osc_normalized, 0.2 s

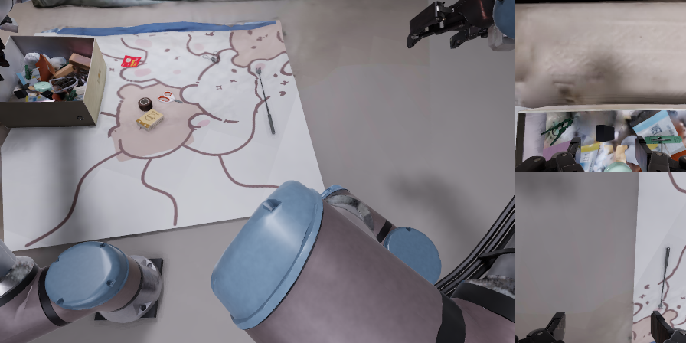R 379 -366 421, 47 2 -88, 0 100 2, 88. L 612 744 170, -2 17 -99, 99 12 0, 60. Camera -103 20 741, 51 -6 -86, -5 -100 4

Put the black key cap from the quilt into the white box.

[0.000, 0.000, 0.000, 0.000, 0.000, 0.000, -1.00, -0.002, 0.000, 0.149, 0.000, 0.000, 0.000, -0.36]
